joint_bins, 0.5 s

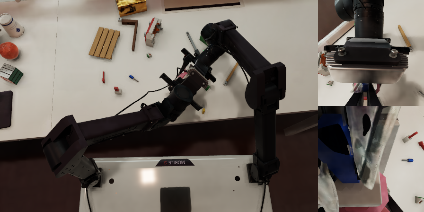R joints 19 131 113 -81 -47 -136, 354 -51 94, -37 65 -67, 59 72 37, 48. L joints -60 94 57 8 -30 11, 312 -53 165, 79 -42 -45, -59 -72 -36, 8. Camera -36 55 902, 33 0 -95, -3 -100 -1

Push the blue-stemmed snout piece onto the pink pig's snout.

128 128 128 128 128 128 15 128 130 126 135 127 127 0
